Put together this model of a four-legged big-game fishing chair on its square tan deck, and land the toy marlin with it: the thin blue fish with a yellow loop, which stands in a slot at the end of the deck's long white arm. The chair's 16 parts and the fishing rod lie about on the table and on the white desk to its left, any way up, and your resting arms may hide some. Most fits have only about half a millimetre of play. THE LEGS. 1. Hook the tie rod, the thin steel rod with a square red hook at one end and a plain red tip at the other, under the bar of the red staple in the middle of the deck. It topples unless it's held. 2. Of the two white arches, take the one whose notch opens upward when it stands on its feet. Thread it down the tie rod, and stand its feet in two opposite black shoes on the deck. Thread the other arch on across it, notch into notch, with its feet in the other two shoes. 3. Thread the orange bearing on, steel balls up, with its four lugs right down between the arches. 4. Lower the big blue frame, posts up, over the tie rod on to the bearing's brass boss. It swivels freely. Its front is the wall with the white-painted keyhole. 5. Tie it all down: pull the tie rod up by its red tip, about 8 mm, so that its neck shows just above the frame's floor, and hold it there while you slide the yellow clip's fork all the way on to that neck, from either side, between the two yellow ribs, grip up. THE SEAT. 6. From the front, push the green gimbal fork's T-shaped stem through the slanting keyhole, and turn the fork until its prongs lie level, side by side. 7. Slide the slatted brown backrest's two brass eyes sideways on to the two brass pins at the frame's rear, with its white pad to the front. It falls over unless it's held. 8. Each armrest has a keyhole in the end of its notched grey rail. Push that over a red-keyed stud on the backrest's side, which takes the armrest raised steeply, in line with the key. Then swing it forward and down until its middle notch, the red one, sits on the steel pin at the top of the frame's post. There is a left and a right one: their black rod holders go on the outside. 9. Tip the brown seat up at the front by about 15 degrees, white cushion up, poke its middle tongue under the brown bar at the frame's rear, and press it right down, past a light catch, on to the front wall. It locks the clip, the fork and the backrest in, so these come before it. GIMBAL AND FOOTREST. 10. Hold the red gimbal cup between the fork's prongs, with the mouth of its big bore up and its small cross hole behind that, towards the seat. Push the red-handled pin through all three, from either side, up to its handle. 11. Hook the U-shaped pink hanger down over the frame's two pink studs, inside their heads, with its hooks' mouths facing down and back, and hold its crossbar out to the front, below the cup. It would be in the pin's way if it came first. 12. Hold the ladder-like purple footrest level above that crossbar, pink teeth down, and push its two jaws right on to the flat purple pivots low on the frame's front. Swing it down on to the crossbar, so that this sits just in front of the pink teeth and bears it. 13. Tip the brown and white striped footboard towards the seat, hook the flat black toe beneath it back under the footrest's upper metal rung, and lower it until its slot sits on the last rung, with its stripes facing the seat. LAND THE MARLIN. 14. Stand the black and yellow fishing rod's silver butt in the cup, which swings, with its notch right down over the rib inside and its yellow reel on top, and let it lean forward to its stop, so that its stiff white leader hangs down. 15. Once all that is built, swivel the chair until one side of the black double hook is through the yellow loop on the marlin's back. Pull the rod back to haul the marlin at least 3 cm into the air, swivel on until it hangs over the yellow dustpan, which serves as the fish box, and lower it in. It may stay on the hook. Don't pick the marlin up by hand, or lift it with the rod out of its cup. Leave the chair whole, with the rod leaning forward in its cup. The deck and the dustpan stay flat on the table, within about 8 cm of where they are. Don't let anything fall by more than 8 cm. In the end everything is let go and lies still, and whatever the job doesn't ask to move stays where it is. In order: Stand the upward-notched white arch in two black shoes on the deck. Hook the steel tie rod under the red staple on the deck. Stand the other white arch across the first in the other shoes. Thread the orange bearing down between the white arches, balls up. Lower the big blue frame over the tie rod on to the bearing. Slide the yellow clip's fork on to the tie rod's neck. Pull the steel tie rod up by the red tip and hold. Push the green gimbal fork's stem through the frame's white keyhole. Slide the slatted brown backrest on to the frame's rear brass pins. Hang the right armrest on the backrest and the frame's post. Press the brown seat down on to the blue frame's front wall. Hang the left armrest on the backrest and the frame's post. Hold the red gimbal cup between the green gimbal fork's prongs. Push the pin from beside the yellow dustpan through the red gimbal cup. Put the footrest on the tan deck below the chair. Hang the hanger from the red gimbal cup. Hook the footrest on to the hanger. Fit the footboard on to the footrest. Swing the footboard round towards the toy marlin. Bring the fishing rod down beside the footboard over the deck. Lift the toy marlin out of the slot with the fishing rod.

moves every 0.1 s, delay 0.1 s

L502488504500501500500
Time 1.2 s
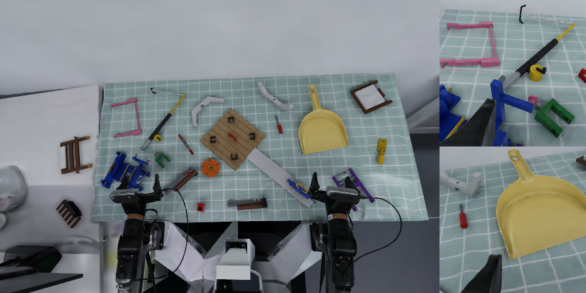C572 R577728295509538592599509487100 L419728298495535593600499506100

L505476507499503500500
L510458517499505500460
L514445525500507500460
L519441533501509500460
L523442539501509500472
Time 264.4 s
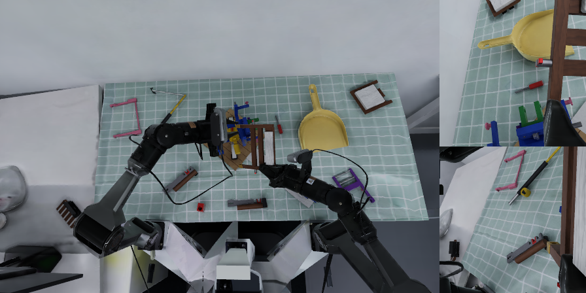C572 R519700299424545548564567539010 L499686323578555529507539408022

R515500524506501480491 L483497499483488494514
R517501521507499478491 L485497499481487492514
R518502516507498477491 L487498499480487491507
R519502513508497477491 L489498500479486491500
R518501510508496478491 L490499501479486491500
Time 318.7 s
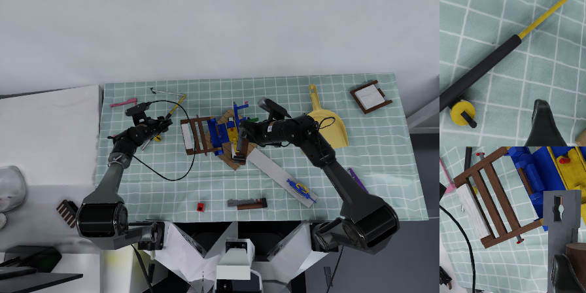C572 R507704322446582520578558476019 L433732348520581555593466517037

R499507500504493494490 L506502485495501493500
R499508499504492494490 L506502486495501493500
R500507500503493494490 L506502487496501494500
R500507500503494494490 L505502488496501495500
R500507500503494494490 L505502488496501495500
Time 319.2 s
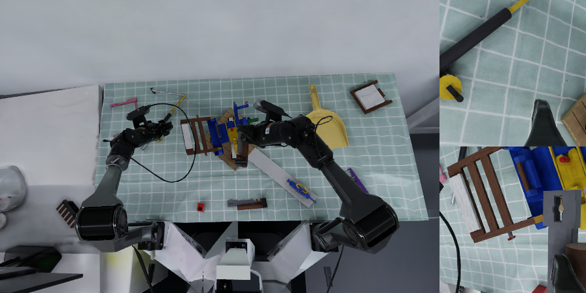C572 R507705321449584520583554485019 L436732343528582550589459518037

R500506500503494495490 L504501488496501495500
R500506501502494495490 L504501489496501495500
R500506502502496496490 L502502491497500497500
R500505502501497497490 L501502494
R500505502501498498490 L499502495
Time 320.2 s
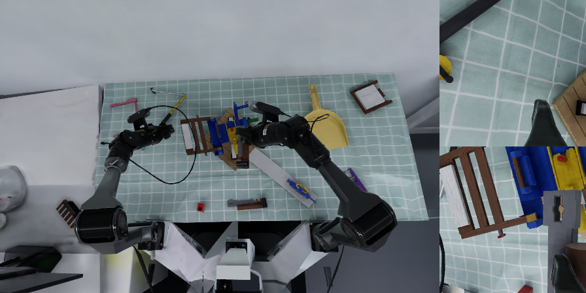C572 R507707321452586519586550492019 L438732340532582547587455519037

hold
hold
hold
R499502498503494496490 L511496491498502492500
R499505495507488491490 L521492482496504485500
R499506494509483488490 L530487478496506480500
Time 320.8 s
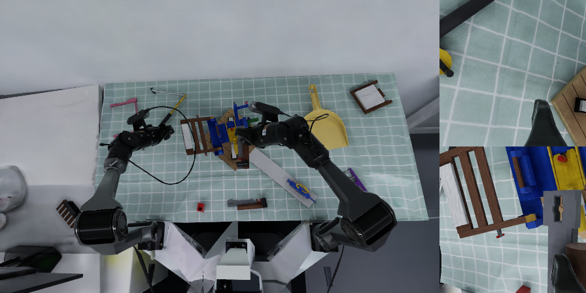C572 R506708320453586519587549496019 L439732339536582546585452520037

R500507493510482487490 L534483479497506478500
R501507493510481487490 L532484485499506480500
R501507493509481486490 L529486490500505483500
R502508493509481486490 L519491495501503490500
R502508493509481486490 L510495498501502495500
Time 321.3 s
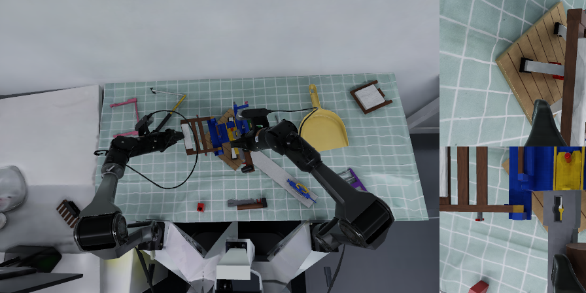C572 R505710318463590521591532525019 L450726332558571540571432518037

R502507494509481486490 L504498499
R503507494509481486490 L502499499
R503507494509482485490 L502500499
R503507495509482485490 L502500499
R504507495508482485490
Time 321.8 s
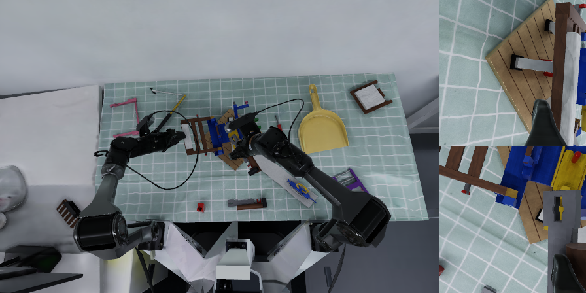C572 R505713316474593526583508555019 L452726331561569540569430517037

R504507495508481485490
R504506495508481485490
R504506496508482484490
R505507496508482484490
R505507496508482484490
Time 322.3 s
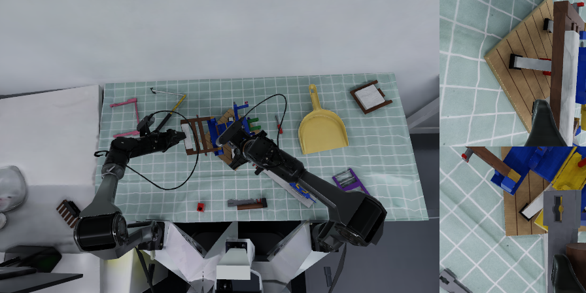C572 R504714315483594531567488573019 L452726331561569539569430516037

R504506497508482484490
R505506497508482484490
R505506497508482483490
R505506497508483483490
R505506497508483483490
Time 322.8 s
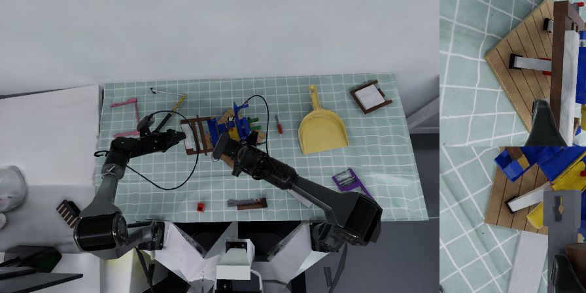C572 R503715314492591540538466586019 L452726331561569539569430516037

R505505497508483483490
R504505497508483482490
R504504497508483482490
R504504497508483482490
R504503498509483482490
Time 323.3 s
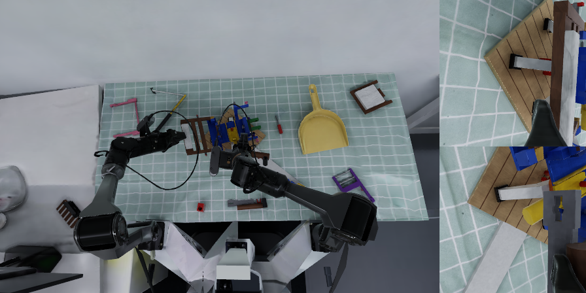C572 R502715313498587549506451587019 L452726331561569539569430516037

R503502498509483482490
R503502498509484482490
R502501498509484482490
R502501498509484482490
R502500498509485483490
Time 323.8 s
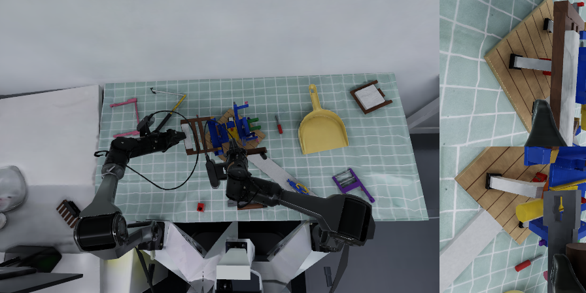C572 R500715312501580559473443578019 L452726331561569539569430516037

R502500498509487484490
R503500499508489485490
R503500499507490486490
R503500499506491488490
R503500499506492489490
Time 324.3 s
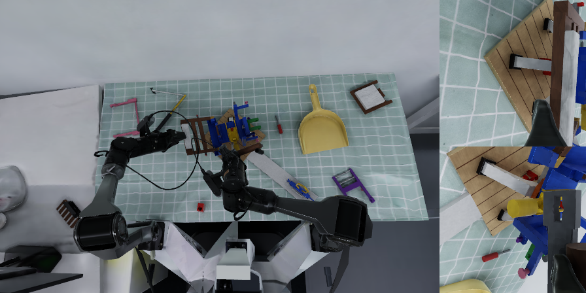C572 R497714311501574567450442564019 L452726331561569539569430516037

R505501500504496492490
R506501501503499494490
R508502501502501496490
R508502501501502497490
R508502501501502497490
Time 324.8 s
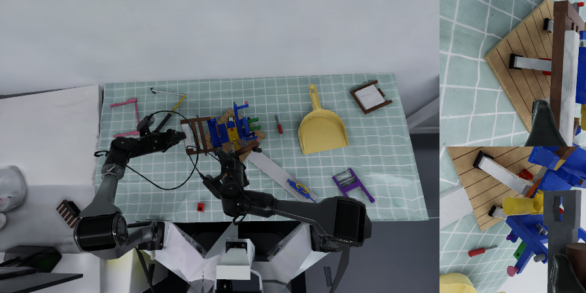C572 R497714311501572570444443560019 L452726331561569539569430516037

R507501501501502497490
R506501501
R504501501
R502501500
hold
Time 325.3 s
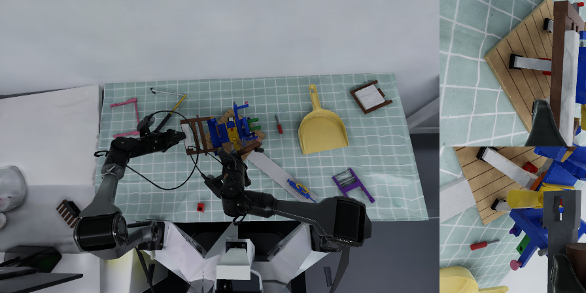C572 R498714311504571570443444560019 L452726331561569539569430516037

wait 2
L504503502
L507507504
L509510506
L510511508
L512514511
L515518513
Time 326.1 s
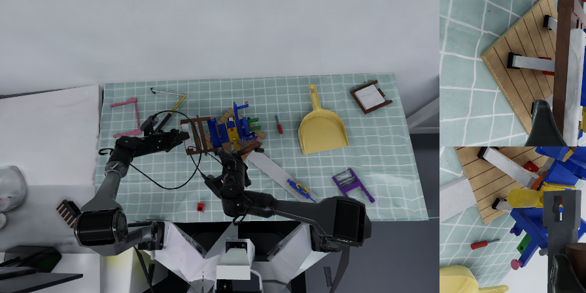C572 R498714311504571570443444560019 L456729333562569538569429516037

L511512510501499502500
L507504507500499503500
L504495505500499505500
L503490505500499507500
L504484507500499510500
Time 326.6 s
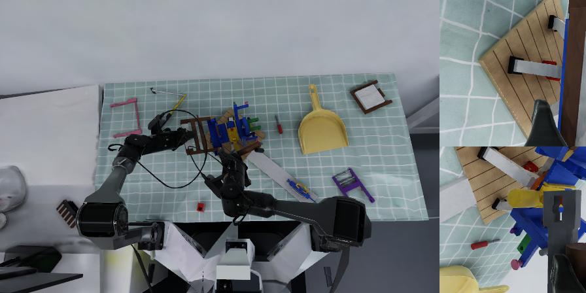C572 R498714311504571570443444560019 L459732334560571537571432518037

L506478508501499511500
L508474508501499513494
L510473509501499514494
L513473509501499514492
L515474508500499513495
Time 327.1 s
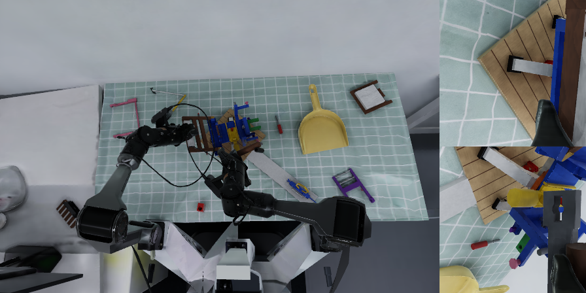C572 R498714311504571570443444560019 L463725336547582534581445520030

L517476507500499513493
L518479507499499513495
L517484508499499512494
L514487507499499510500
L511490506500500508500
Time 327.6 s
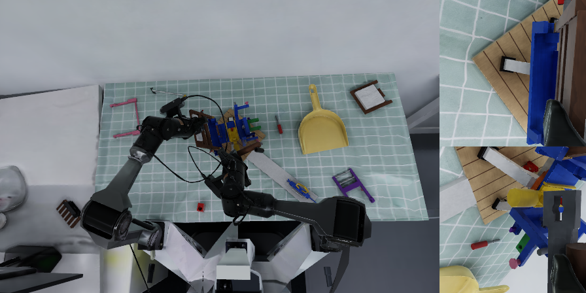C572 R498714311504571570443444560019 L469719337533589531589459521021

L508491506501500506500
L508492506501500505500
L509492506502500505500
L509492506502500505500
L507492505502500503500
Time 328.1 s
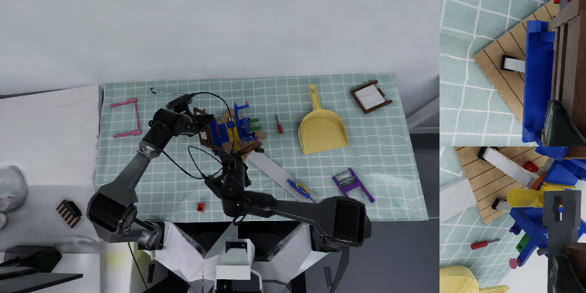C572 R498714311504571570443444560019 L473717338526592529592467521020

L506493505502499502500
L506493505502499502500
L505493505502500502479
L504494505503500501479
L503494505503500500485
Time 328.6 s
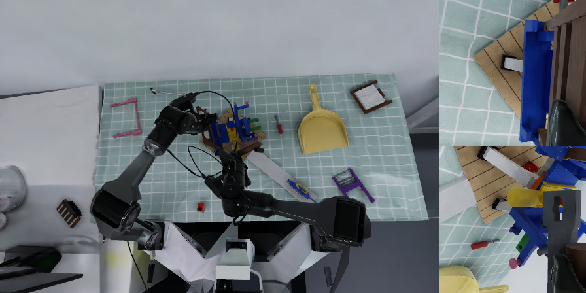C572 R498714311504571570443444560019 L474717338522593528593471522015

L503494504503500500485
L503494505503500500485
L503494505
L502494504
L502495504
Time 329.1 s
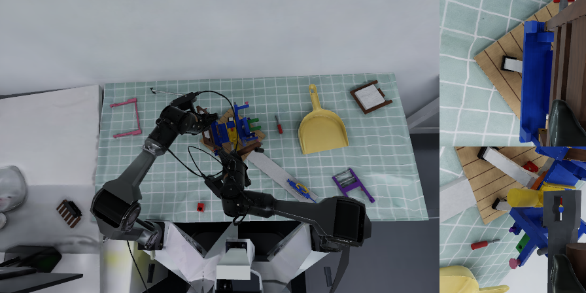C572 R498714311504571570443444560019 L474717338522593528593472522015

L502495503
L502495503
L501496503
L501496503
L501496503
L501496503
L501497502
L501497502
L501497502
L501498502
L501498502
L501498502
L500498501
L500498501
hold
R493501499
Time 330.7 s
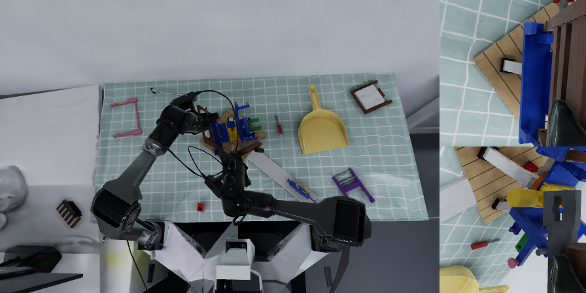C572 R498714311504571570443444560019 L475716339522593529594472521015

R486502498
R480502498500501501490
R479501499
R481500500
R485500501
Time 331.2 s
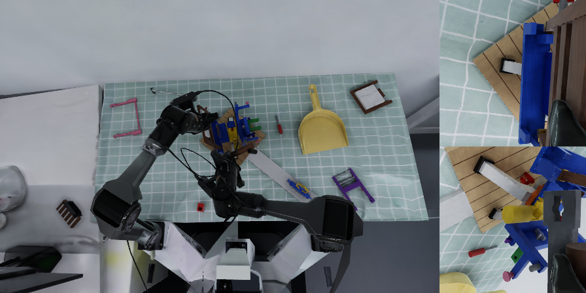C572 R492716311505571570443444560019 L475716339522593529593472521015

R489499503
R493499505
R494498507
R495498509
R495498510
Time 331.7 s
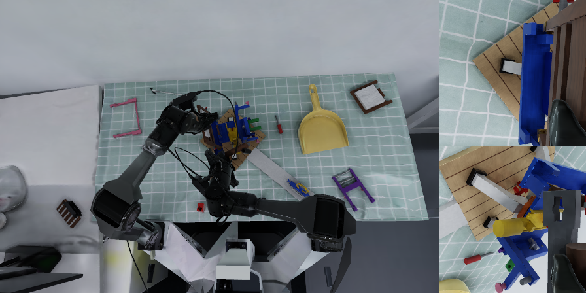C572 R488717312505571570443444560019 L475716339522593529593472521015

R496498509
R497498506
R497498504
R498498503
R498498503
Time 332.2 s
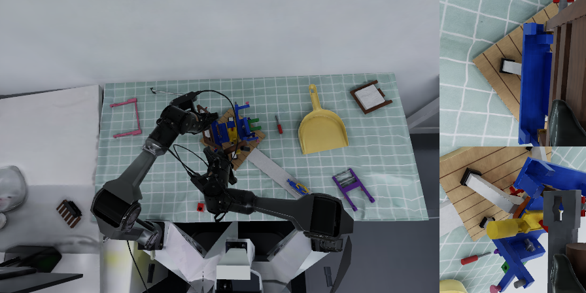C572 R488717313505571571443444560019 L475716339522593529593472521015

R498498503
R498499502
hold
hold
hold
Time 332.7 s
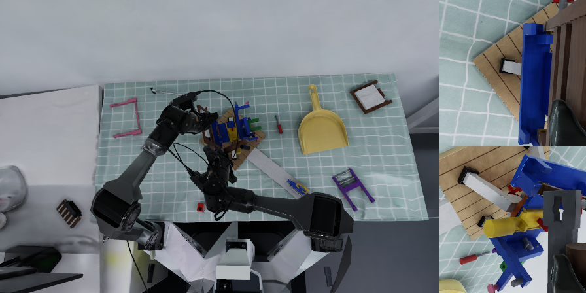C572 R488716314505571570443444561019 L475716339522593529593472521015

R499500503500501500490
R498499506501501499490
R498499506
R497500506501501498490
R497499507502501498490
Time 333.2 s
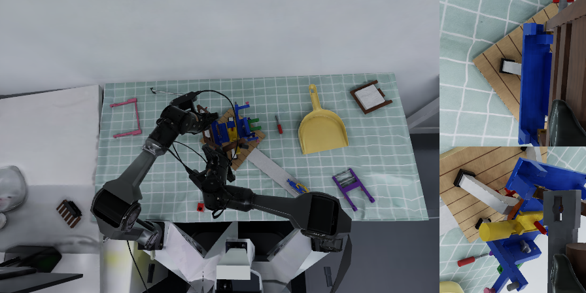C572 R486716316505571570444444561019 L475716339522593529593472521015

R498499507502501497490
R502499505502501497490
R503498504
R504497503
R504497503
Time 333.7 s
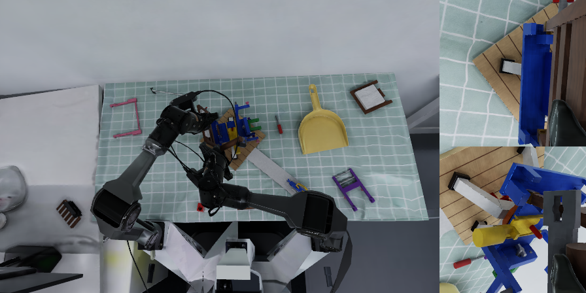C572 R485717317506571571443444561019 L475716339522593529593471521015

R504497502
R504497502
R503498502
R502499501
hold
hold
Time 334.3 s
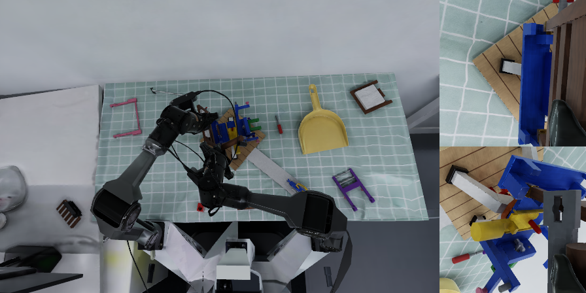C572 R486716317508569572443444560019 L475716339522593530593471521015

hold
R501500500
R502500501
R502500502
R502500503
R501500502
R501500501
R500501501
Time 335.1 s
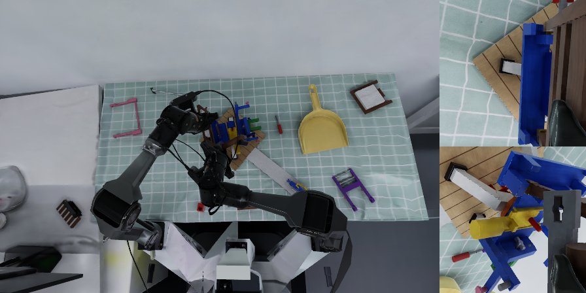C572 R487716318508569572443444560019 L475716339522593530593471521015

hold
R499501500
R498501500
R498500500
R498500500
R498499501
R499499501
hold
R500500501
hold
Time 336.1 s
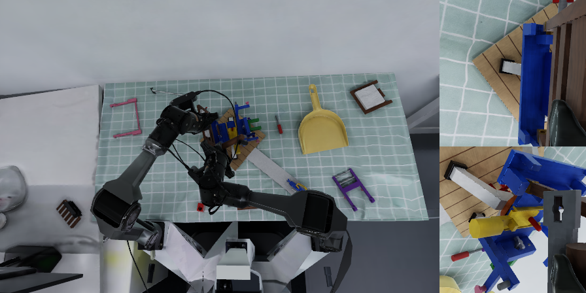C572 R487716318508569572442445560019 L475716339522593530593471521015

R499501501
R499501501
R498501501
R498501503
R498501504
R498500505
R498500506
R498500506
R499500505
R499500504
R499500503
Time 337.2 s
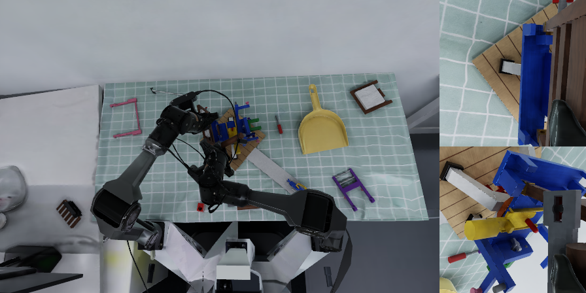C572 R486716320507569572442445560019 L475716339522593530593471521015

R500500502
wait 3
R500500502
R499500504
R499500505
R499500505
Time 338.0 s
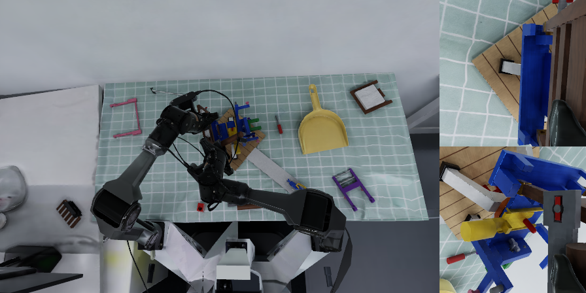C572 R486716321508569572443444560019 L475716339522593530593471521015

R501501501498500506490 L501500500499500501490
R504502499497500512490 L503500499499500503490
R506503499496500515490 L504500499499500504490
R506503499496501516490 L505499498498500504490
R505503499496501515490 L505499498498500504490
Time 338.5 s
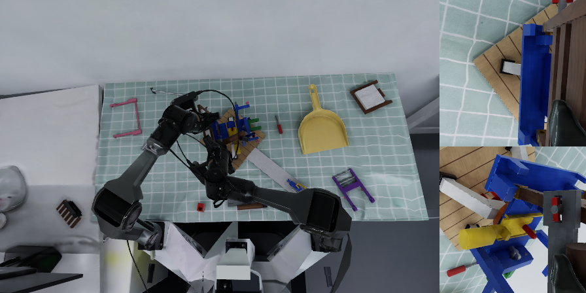C572 R487717322500571570448440561019 L475716339520593530594473521015

R504503498496501514490 L505499497498500505490
R505503498496500514490 L504500497498500504490
R504503498496500514490 L503500497
R504504498496500515490 L502500497
R504504498496501515490 L502500497
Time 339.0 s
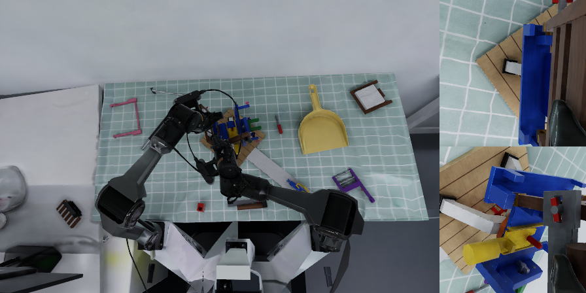C572 R489718322486573567460434563019 L476716339516594529595477522015

R504505498495500518490 L502500497
R505506498494500520490 L502500497
R504505498495500516490 L501501497
R502503497497501510490 L501501498
R501502497498501505490 L501500498
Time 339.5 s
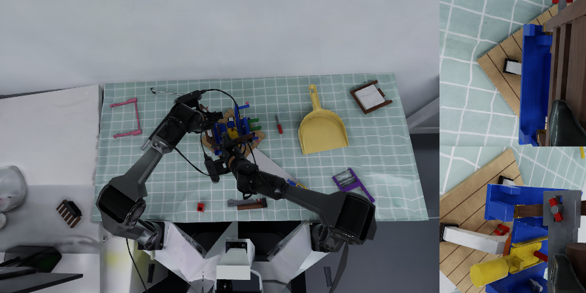C572 R490719322471571564474430567019 L476716339515595529595478522015

R501501497499501503490 L500501498
R501501497
R501501498
R501501498
R500501498
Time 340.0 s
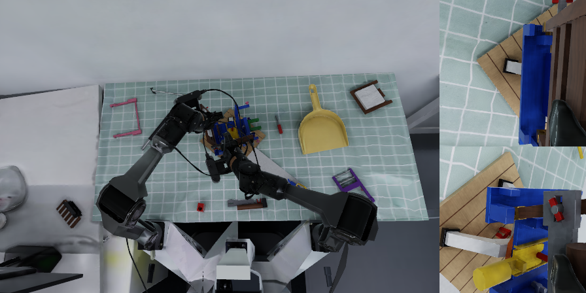C572 R490720322470571564477430567019 L476716339515595528595478522015

hold
hold
hold
R501501498499500502490
R502502497499501505490
R502503498498501509490
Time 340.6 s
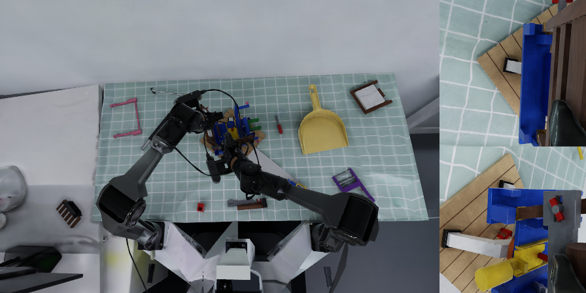C572 R490720321469571563479430568019 L477716339515595528595479522015

R502504499498500512490
R501505500497500513490
R501505500497500513490
R501504500498500509490
R500502500498500505490
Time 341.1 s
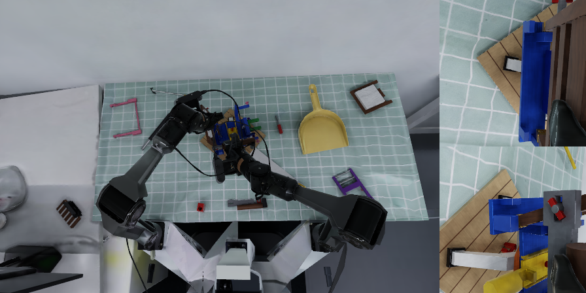C572 R491721321458566562490428569019 L477716338515595528595478522015

hold
hold
hold
hold
R500501500498502502514 L499500501501501500514
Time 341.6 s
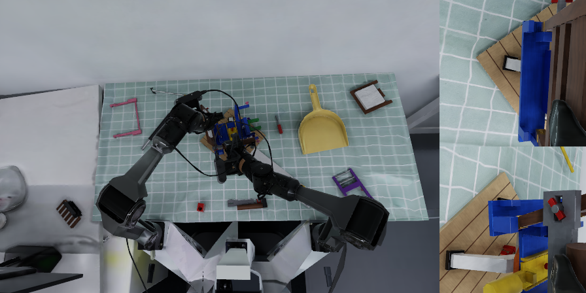C572 R491721321457566562489428569019 L477716338515595528595478522015

R500501500499502501514 L499500501500500500514
R500501500499501501512 L499500501500500500511
L499508500
L499511499497499502500
L499511499497499502500
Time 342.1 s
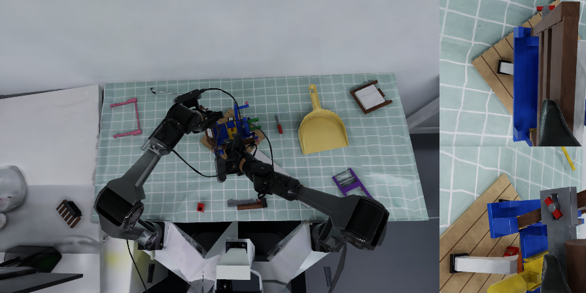C572 R492722321457566561493430571032 L477713339517594531595476520027

L499510499497499501500
R501496496502498498500 L499503497497499501500
R504492493503498497500 L499496494
R510485487502499498500 L497483490
R515479481 L495472489
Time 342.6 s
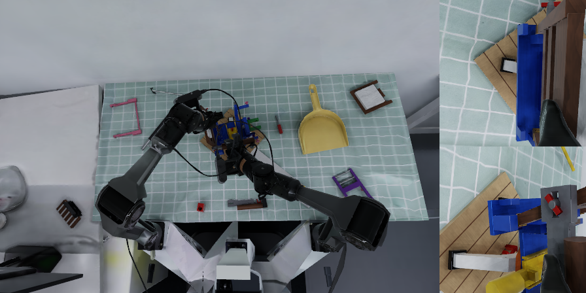C572 R493720320457566562490428569032 L477713338516595528595478521027

R512483485 L496475491
R507491491 L497483493
R503497496 L499491495
R502499497 L499494496
R502498498 L500494497
